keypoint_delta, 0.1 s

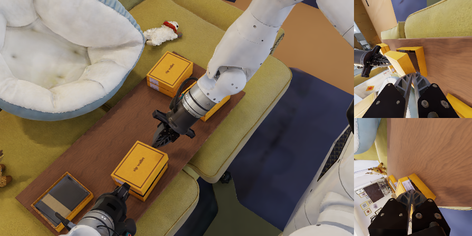R -63 889 495, -66 67 -34, 72 69 -5, 0. L -141 890 366, 22 60 77, -54 73 -42, 0. Camera 974, 0 83 55, 100 0 0

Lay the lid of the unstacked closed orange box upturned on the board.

R499493499499497494500495488 L501494502507495502501493504
